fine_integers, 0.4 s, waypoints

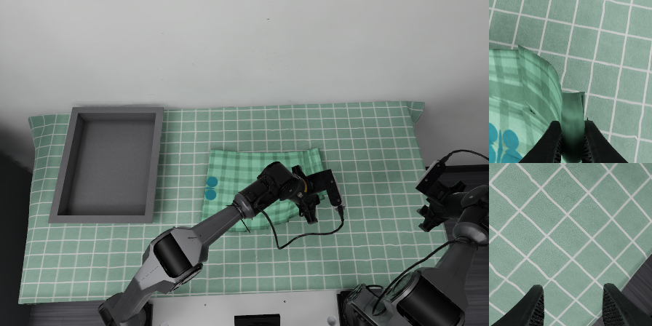R 229 -475 170, 25 -2 -97, 68 -70 19, 36. L 262 -188 171, 7 -47 -88, -99 -17 2, 11. Camera 13 3 1046, 38 -2 -93, -5 -100 0
22908,-47521,16989,27788,11535,3402,3555,26239,-18760,17104,21148,-17737,5214,1138

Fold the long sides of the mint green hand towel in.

22913,-47518,16991,27788,11533,3407,3456,24040,-23802,12566,21030,-18289,4909,0
